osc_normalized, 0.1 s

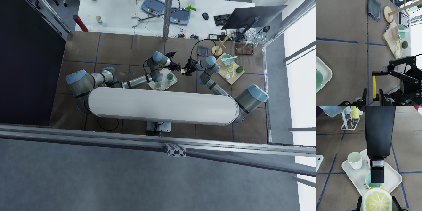R 460 -200 242, -3 65 -76, 100 1 -4, 55. L 461 -154 276, -1 -70 -71, 0 -71 70, 24. Camera -145 16 1581, 18 1 -98, 6 -100 1

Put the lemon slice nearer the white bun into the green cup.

[0.000, 0.000, 0.000, 0.000, 0.000, 0.000, 0.65, 0.000, -0.057, -0.044, 0.000, 0.000, 0.000, 0.45]
